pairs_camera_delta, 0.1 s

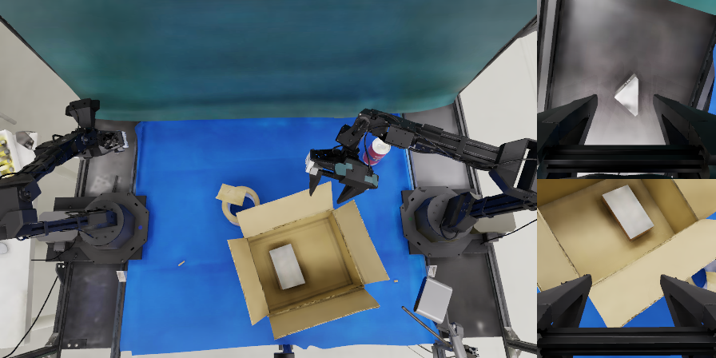R 136 38 801, -30 77 57, -95 -28 -13, 64. L -489 -100 1046, -6 -2 100, 97 -23 6, 53. Camera 1006, 0 -27 -96

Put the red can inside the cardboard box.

R: position x=+24 y=-28 z=+8 rotation rx=-3.8 ry=+1.8 rz=+5.3 grip=+1 | L: position x=-1 y=+2 z=+11 rotation rx=-0.1 ry=+0.1 rz=+0.2 grip=-1
